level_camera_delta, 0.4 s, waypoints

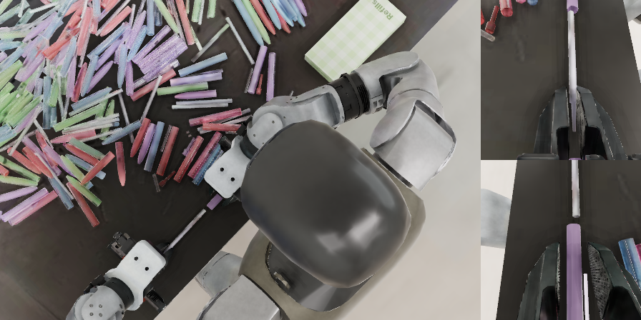R -30 1043 114, -49 69 -53, -74 1 68, 20. L -109 1047 34, 52 64 56, 74 0 -68, 5. Camera 1057, 0 99 16, 100 0 0

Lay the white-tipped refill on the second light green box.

R460503458501500500499 L500500500500500500495
